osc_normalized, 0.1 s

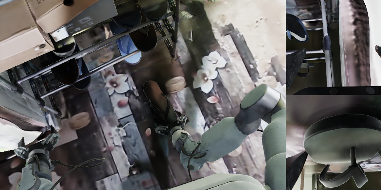R 340 -111 6, 72 8 -69, -11 99 0, 101. L 376 360 321, 71 8 -70, -11 99 0, 101. Camera 159 53 1339, 22 -7 -97, -31 -95 0

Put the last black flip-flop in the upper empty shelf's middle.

[0.000, 0.000, 0.000, 0.000, 0.000, 0.000, -0.91, 0.000, 0.000, 0.000, 0.000, 0.000, 0.000, -1.00]
